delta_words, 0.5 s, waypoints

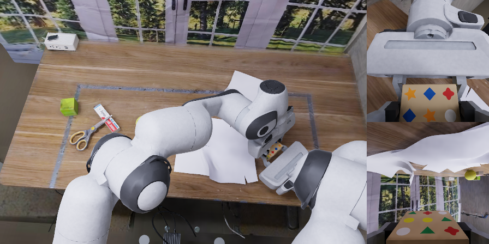R 317 1002 370, -65 0 76, -76 -1 -65, 55. L 314 958 374, 22 94 -26, -75 0 -67, 55. Camera 1128, 0 90 44, 100 0 0

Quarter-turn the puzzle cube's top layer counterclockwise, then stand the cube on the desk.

R right 2 near 1 tipaway 0 close 7 L right 0 ccw 19 close 8
